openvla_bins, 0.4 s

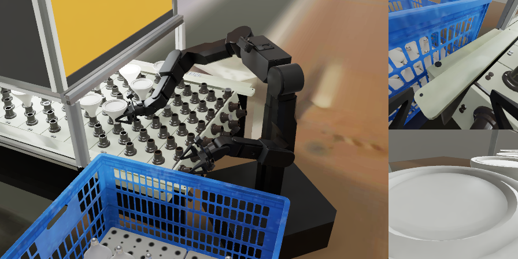R -380 -67 1996, -94 26 -21, -32 -54 78, 78. L -32 147 1701, -88 47 -7, -35 -54 76, 99. Camera 1156, 0 -83 -56

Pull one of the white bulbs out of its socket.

128 128 128 129 127 127 150 128 128 128 128 128 128 252
